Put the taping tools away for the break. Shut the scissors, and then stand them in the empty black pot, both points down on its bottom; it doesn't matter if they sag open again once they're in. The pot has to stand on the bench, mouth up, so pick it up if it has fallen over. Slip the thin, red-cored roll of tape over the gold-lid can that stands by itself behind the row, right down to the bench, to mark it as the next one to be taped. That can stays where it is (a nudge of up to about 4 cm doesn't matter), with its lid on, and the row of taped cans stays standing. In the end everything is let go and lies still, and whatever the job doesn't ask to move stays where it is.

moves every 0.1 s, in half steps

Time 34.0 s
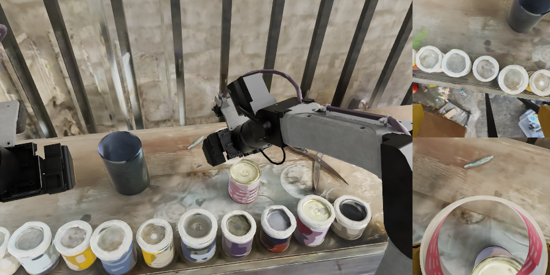C545 R512635381470580552589504546083 L434595317486588546596500529094

R550484450519504508490
R555494436517504508490
R546488449515504507490
R538498459511504505490
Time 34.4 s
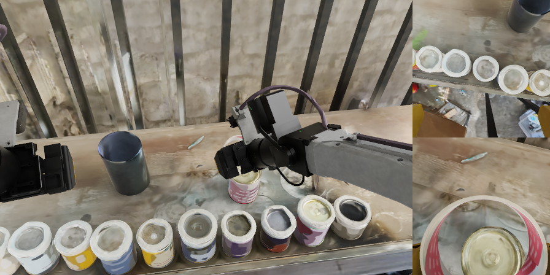C545 R519635373467574559589503545083 L434595317486588546596500529094

R532508468507504504490
R527512471
R526510477
R521504480
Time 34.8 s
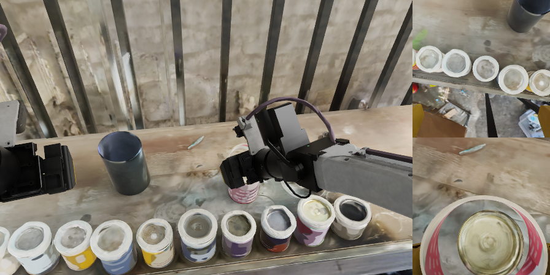C545 R521638370467573560589503545083 L434595317486588546596500529094

R520502482
R518500483
R517502489502502500490
R514506493500502500490
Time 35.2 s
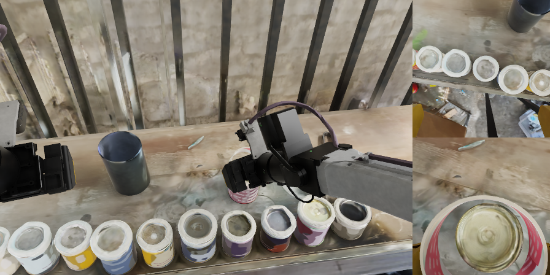C545 R522639368468573560589503545083 L434595317486588546596500529094

R512506492
R512506492
R512506492
R512506492
R512506492
R512506492
R510502494
R505494497
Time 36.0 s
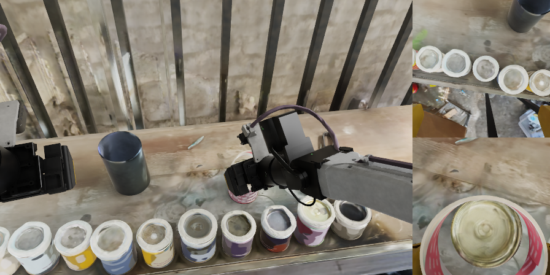C545 R524641368468575559590503544083 L434595317486588546596500529094

R502490498
R500492500
hold
hold
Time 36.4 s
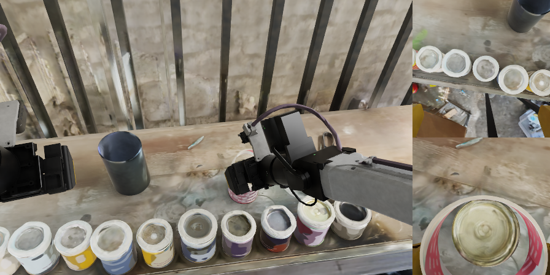C545 R524639367468573560590503544083 L434595317486588546596500529094

hold
R502504500
R502508502
R501516504498500500490
R501522506
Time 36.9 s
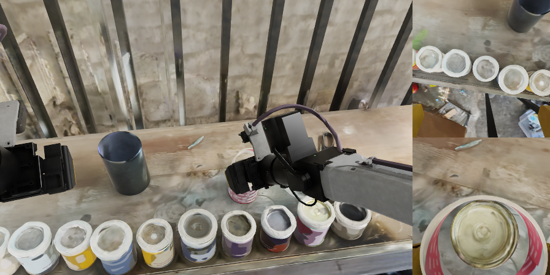C545 R524639368468572561590504544083 L434595317486588546596500529094

R494514517
R488508526497500497490
R485504530497500497490
R482494533497500497490
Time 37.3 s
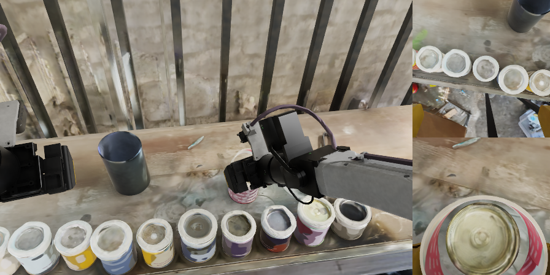C545 R524641370468573560590504543083 L434595317486588546596500529094

R486494528495498497490
R487500524491498494490
R489502520489500494490
R489502520487500493490
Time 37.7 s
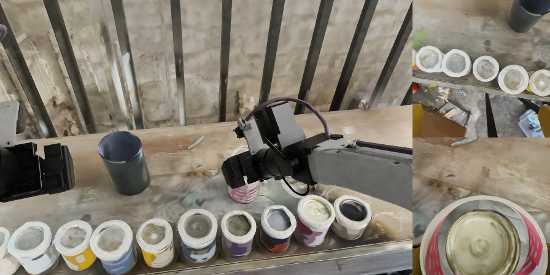C545 R522641372470578556590503543083 L434595317486588546596500529094

R490504516487500493490
R490504516487500493490
R490506516485500493490
R490506516485500493490
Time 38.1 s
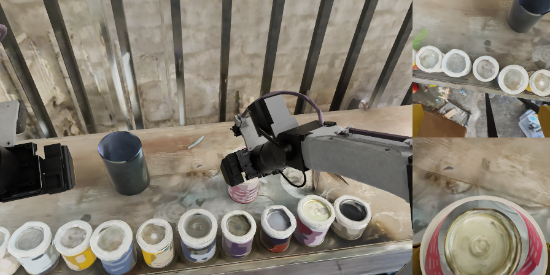C545 R522643373474583549590503543083 L434595317486588546596500529094

R490506518487500493490
R490508516487500493490
R490512516485500493490
R493516515483500492490
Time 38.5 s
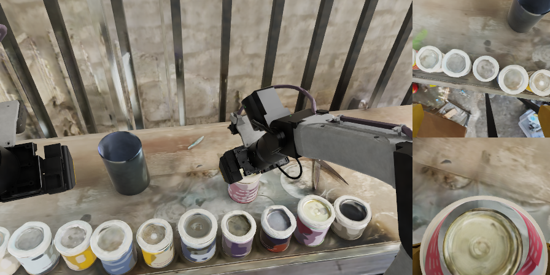C545 R522644373477588542590503543083 L434595317486588546596500529094

R493530515483500492490
R493542513485500493490
R498562502485500493490
R504580491482500490490
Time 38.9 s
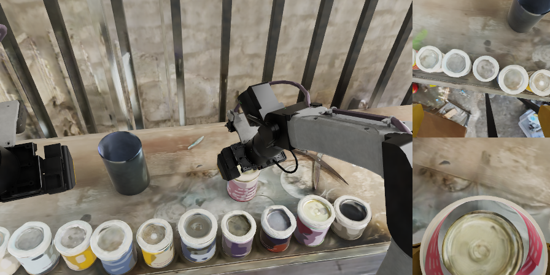C545 R521644375478589541590503543083 L434595317486588546596500529094

R508592483480500489490
R512604474476500489490
R513606470474500488490
R514612466472500486490
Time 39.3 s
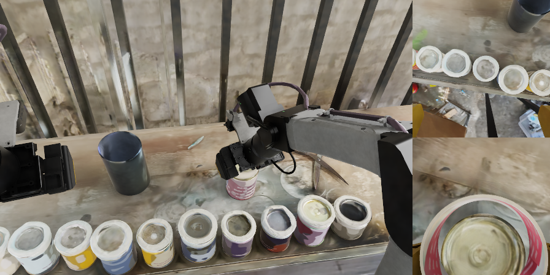C545 R520645377477587543590503543083 L434595317486588546596500529094

R516616465472500486490
R516620463470500485490
R519624461469500485490
R520630457467500482490
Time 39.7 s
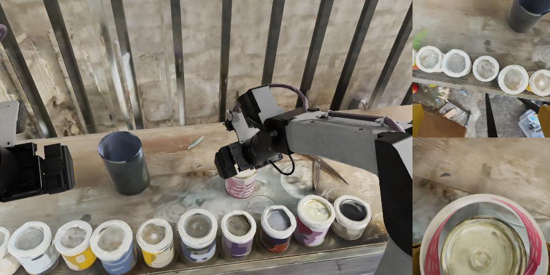C545 R519645379475586545590504543083 L434595317486588546596500529094

R521630453465500482490
R521630451465500482490
R521630451465500482490
R521630449465500482490
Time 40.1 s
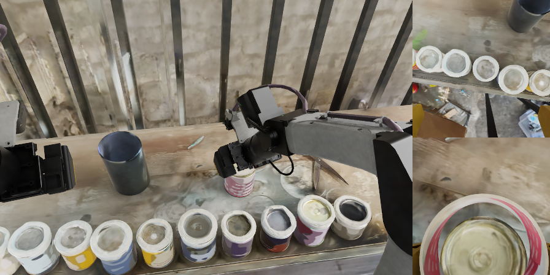C545 R519645379474585547590504543082 L434595317486588546596500529094

R524628448463500482490
R524628446463500482490
R524628446463500482490
R524628446463500482490
R524628446461500481490
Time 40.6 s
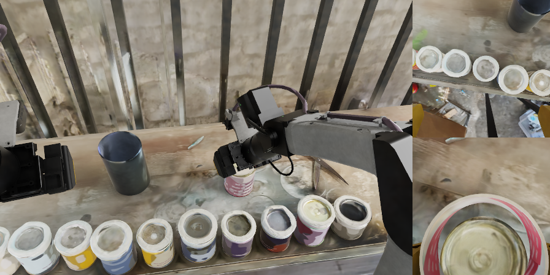C545 R519645380474584547590504543082 L434595317486588546596500529094

R524628446461500481490
R524626446463500482490
R526628446462500479490
R526628446462500479490
R524626446464500480490
R524628446461500481490
R524626446461500481490
R524626446461500481490
R525628444462500479490
R525628444462500479490
R524628446461500481490
R524628446461500481490
R525628444461500481490
R500500500500500500490
R500500500
R503516495
R503518495
R499500504498500500490
R495482513500500500490
R493474513496500499490
R493468515491500496490
R489470520483500492490
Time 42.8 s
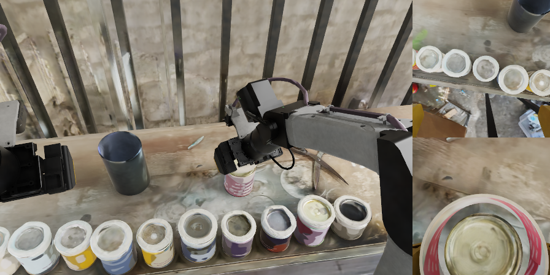C545 R519642379476587543590504543082 L434595317486588546596500529094

R489482524476502489490
R487498524470502485490
R487504524469502485490
R487504524470502485490
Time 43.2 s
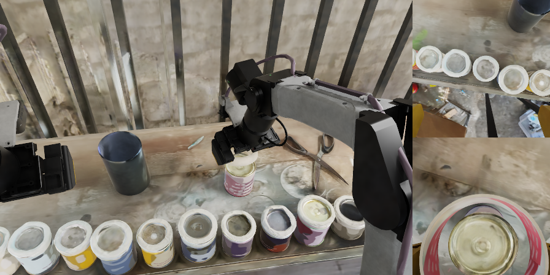C545 R519641380484595525590504543082 L434595317486588546596500529094

R487506524474502488490
R490514516483502492490
R494522509491502496490
R498524500493502496490
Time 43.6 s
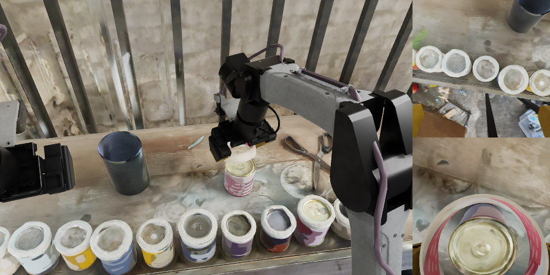C545 R518641382488598518591503542082 L434595317486588546596500529094

R499526496493502496490
R502530492491502496490
R502534490491502496490
R502536490493502496490
R502534492
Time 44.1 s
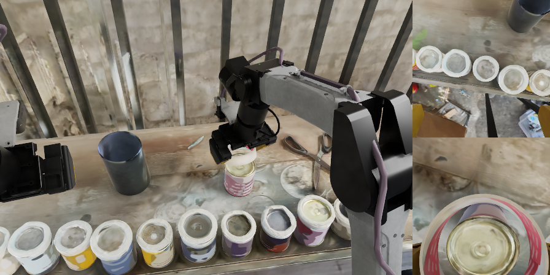C545 R518643381489598516591503542082 L434595317486588546596500529094

R501526494
R499520496
R499516496
R499516496
R498516498
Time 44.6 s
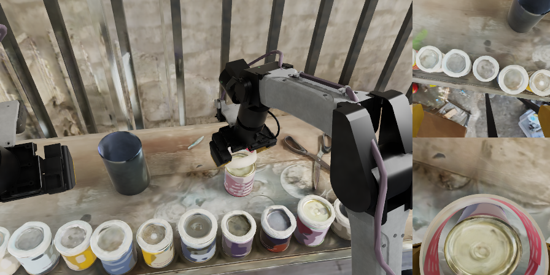C545 R519644380489598516591503542082 L434595317486588546596500529094

R498514498
R498514498
R500510498
R500506500
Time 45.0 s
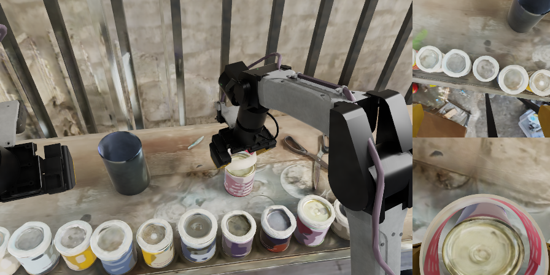C545 R519646380490598515591504541082 L434595317486588546596500529094

hold
hold
hold
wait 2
R500498498504500501490
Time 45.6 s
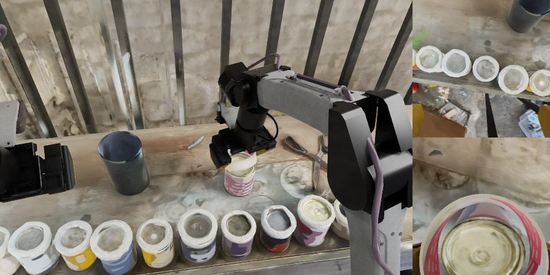C545 R519647380490598514591504541082 L434595317486588546596500529094

R501498496
R503498488505498503490
R503492484507498504490
R506494481509498504490
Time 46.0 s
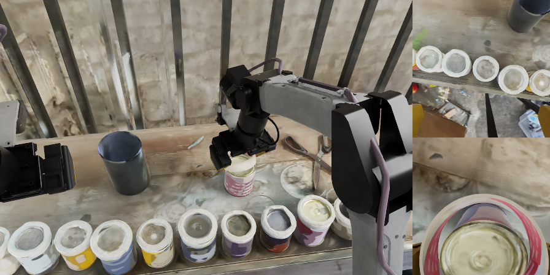C545 R518647380488598518591504541082 L434595317486588546596500529094

R509494477509498504490
R510496475509498504490
R510500475509498504490
R509502477509498504490
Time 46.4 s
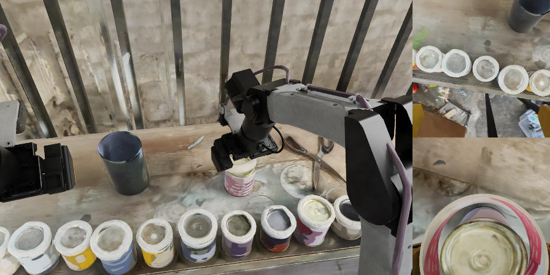C545 R519647380483595527591504541082 L434595317486588546596500529094

R510504475507498504490
R510506475508498502490
R510508475508498502490
R510510475508498502490
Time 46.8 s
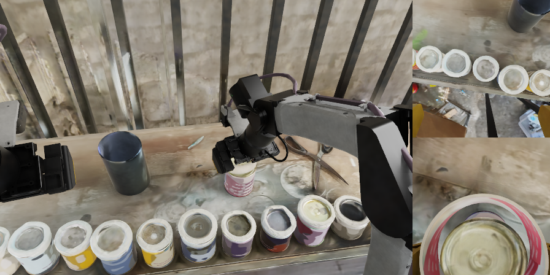C545 R519646380479591535591504542082 L434595317486588546596500529094

R510512474505498503490
R510516474505498503490
R510518474505498503490
R512522474504498501490
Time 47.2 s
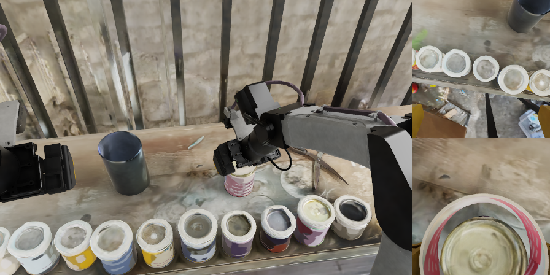C545 R519645380475587544591504542082 L434595317486588546596500529094

R511526476504498501490
R511534476504498501490
R511540476502498500490
R510542475
